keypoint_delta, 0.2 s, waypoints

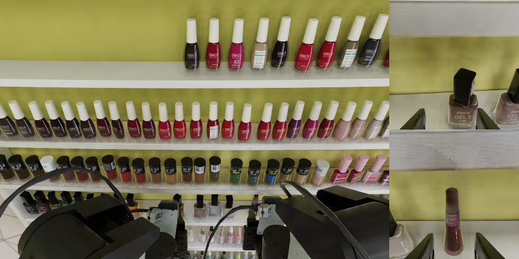R 154 580 381, 1 24 97, 100 -1 -1, 34. L -69 581 378, 6 20 98, 100 0 -6, 42. Camera 503, -1 63 78, 100 1 0

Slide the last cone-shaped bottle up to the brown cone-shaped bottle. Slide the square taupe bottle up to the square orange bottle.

R498501503497498500506498499 L506503505501500501492500499
